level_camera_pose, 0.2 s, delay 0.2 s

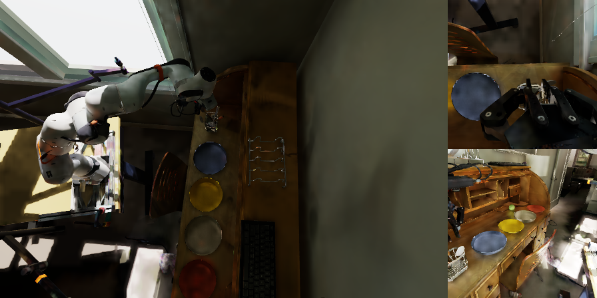R -156 1034 532, -27 96 2, 12 2 99, 23. Camera 1270, 0 96 28, 100 0 0
R461758383473596502512502599023

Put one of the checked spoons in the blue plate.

R461761382471596497511506599022
